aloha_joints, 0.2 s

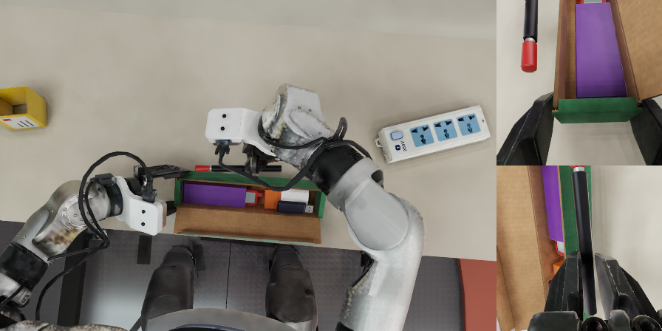R joints -106 -27 98 27 60 40 68, 279 2 97, -27 26 -93, 96 5 -27, 10. L joints -1 67 -17 -14 -9 -17 -41, 234 108 53, 35 -77 -54, -84 0 -55, 51. Camera 132 -12 852, 19 3 -98, 14 -99 0
[-0.015, 1.169, -0.294, -0.242, -0.165, -0.303, -0.708, 0.63, -1.844, -0.475, 1.712, 0.474, 1.051, 0.706, 1.183, 0.13]

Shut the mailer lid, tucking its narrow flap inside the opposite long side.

[-0.147, 1.127, -0.377, -0.112, -0.312, -0.202, -0.894, 0.49, -1.844, -0.475, 1.712, 0.474, 1.051, 0.706, 1.183, 0.00]
